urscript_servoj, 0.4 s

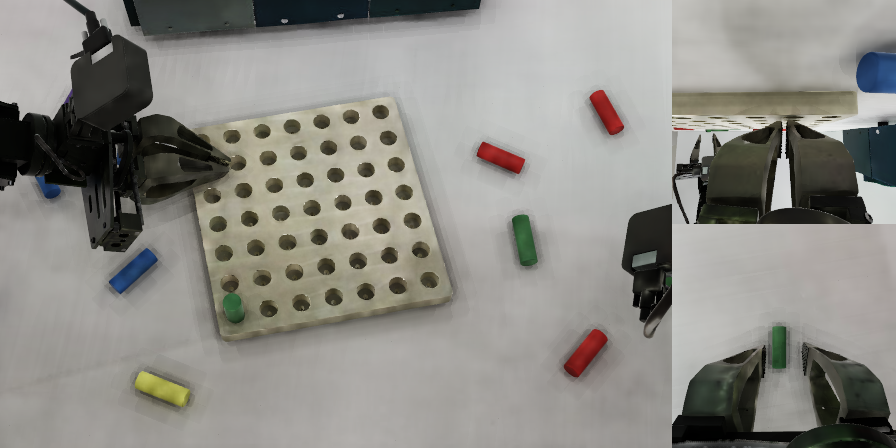R joints 7 19 49 -40 42 -32, 225 -351 30, -15 -46 -88, -96 28 2, 31. L joints -1 39 34 -92 55 159, 361 106 27, 17 -82 -55, 98 20 0, 2. Camera -1 5 702, 42 0 -91, 0 -100 0
servoj([0.1193, 0.3343, 0.8607, -0.6982, 0.7267, -0.5533]) # right
rq_move(140) # right
servoj([-0.0225, 0.6832, 0.5886, -1.6020, 0.9609, 2.7834]) # left
rq_move(249) # left

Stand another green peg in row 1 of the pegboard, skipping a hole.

servoj([0.1340, 0.3822, 0.8510, -0.7370, 0.7006, -0.5026]) # right
servoj([-0.0347, 0.6976, 0.5989, -1.6025, 0.9300, 2.7812]) # left
rq_move(248) # left
